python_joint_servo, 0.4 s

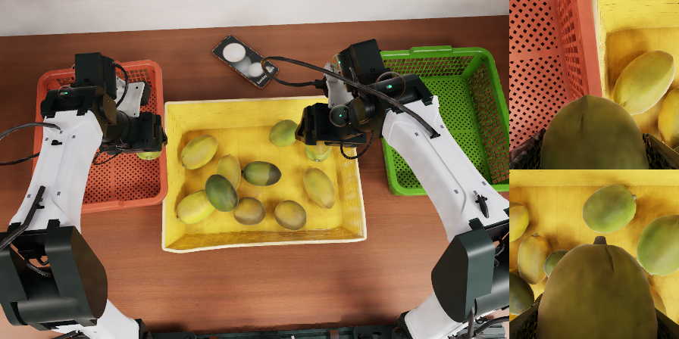R joints 14 102 87 -57 -20 16, 374 -93 169, 19 42 -89, 7 -91 -41, 58. L joints 2 104 86 -59 13 3, 389 226 143, 22 -22 -95, -6 -98 21, 57. Camera 41 24 898, 35 0 -94, -4 -100 -1
right.servo_j([0.246, 1.786, 1.518, -0.997, -0.357, 0.278])
right.gripper.move(0.058)
left.servo_j([0.042, 1.820, 1.498, -1.032, 0.222, 0.050])
left.gripper.move(0.057)

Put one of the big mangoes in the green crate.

right.servo_j([0.105, 1.734, 1.477, -1.046, -0.339, 0.127])
right.gripper.move(0.053)
left.servo_j([0.154, 1.753, 1.397, -0.938, 0.049, 0.213])
left.gripper.move(0.051)
